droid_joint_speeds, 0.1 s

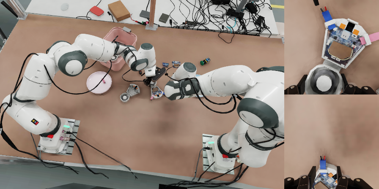R joints 82 11 -31 -147 36 162 123, 318 -165 70, 2 18 -98, -97 26 3, 44. L joints -28 52 -27 -89 12 138 71, 411 -60 19, -14 -18 -97, -80 60 0, 66. Camera -184 -28 1122, 41 3 -91, 10 -99 2

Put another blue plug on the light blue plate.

[-0.23, 0.16, 0.27, 0.06, 0.35, 0.10, -0.33, 0.51, 0.00, 0.01, 0.00, 0.03, 0.00, -0.02, 0.00, 0.70]
